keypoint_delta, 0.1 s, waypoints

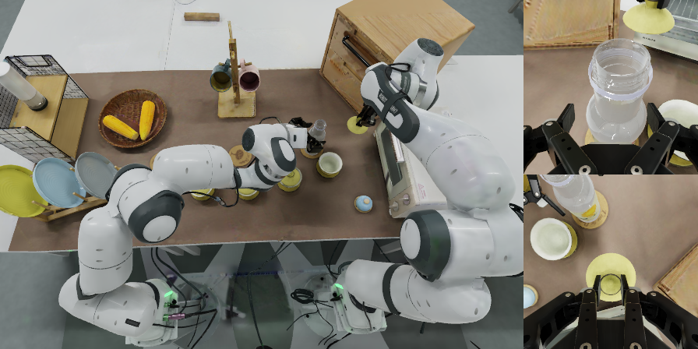R 349 845 558, -17 98 4, 25 0 97, 29. L 210 919 546, 73 56 39, 48 -1 -88, 87. Camera 1025, 0 92 38, 100 0 0

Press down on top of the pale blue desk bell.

R500501499507499530493499475 L471462477499503497495502505
